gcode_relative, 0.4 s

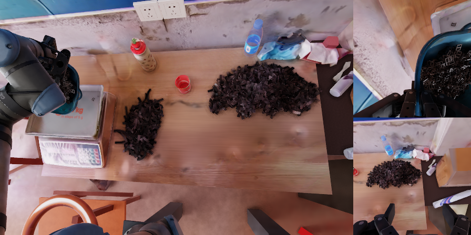R 379 -339 430, 48 -2 -88, -4 -100 0, 87. L 634 534 303, 39 35 -85, -90 36 -27, 7. Camera 293 -4 851, 24 18 -95, 4 -98 -18

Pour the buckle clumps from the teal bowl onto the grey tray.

T1 G91 G1 X0.0 Y0.0 Z0.0 A0.0 B0.0 C0.0 S87.5
T2 G91 G1 X13.4 Y12.0 Z5.3 A1.4 B-3.6 C-0.9 S0.0
